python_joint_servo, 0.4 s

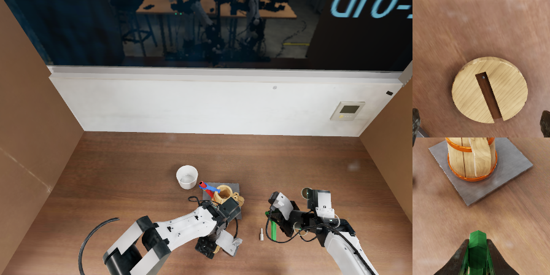R joints -4 62 36 -36 -38 -49, 249 -162 141, 41 58 -70, 81 -58 -1, 12. L joints -48 94 54 -47 -1 68, 184 45 51, 3 -3 -100, -89 45 -4, 92. Camera -45 70 889, 66 1 -75, 3 -100 1
right.servo_j([-0.067, 1.086, 0.635, -0.636, -0.657, -0.850])
right.gripper.move(0.012)
left.servo_j([-0.835, 1.639, 0.939, -0.829, -0.014, 1.193])
left.gripper.move(0.092)

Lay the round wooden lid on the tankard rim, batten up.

right.gripper.move(0.000)
left.servo_j([-0.828, 1.697, 0.888, -0.767, -0.009, 1.201])
left.gripper.move(0.093)
